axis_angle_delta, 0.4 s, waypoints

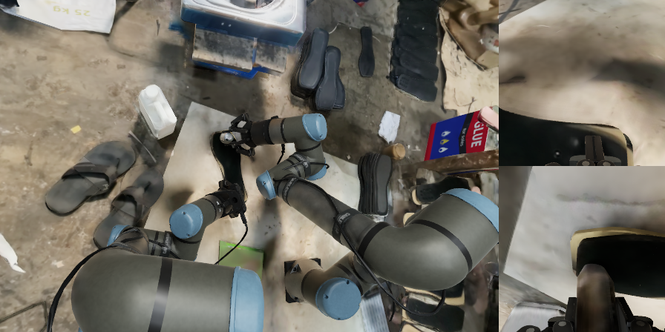R 498 -25 63, 4 62 -79, -95 -22 -23, 36. L 313 -69 26, 23 -68 -70, -95 -31 -1, 0. Camera 291 198 955, 12 -31 -94, -3 -95 31

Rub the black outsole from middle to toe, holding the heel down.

right position: 0.6 0.0 -0.2; rotation: -0.90 0.31 -0.31 0.4; gripper: 0.0
left position: -0.2 0.2 -0.3; rotation: 0.46 0.87 0.17 0.7; gripper: 0.0
